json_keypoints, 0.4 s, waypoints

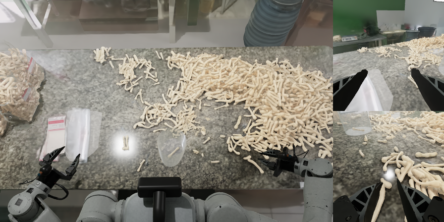R 267 -466 81, 41 68 -61, 85 -52 -1, 32. L 257 399 226, 88 -39 -26, -41 -91 -3, 82. Camera -23 -37 1195, 44 2 -90, 0 -100 -2
{"right": {"points": [218.1, -547.7, 154.2, 245.2, -452.7, 81.2, 289.8, -480.1, 80.9]}, "left": {"points": [150.9, 446.1, 257.7, 235.7, 352.6, 224.8, 277.8, 445.7, 227.4]}}

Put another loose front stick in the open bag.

{"right": {"points": [197.2, -615.2, 119.7, 241.5, -524.2, 50.0, 281.4, -558.8, 50.3]}}
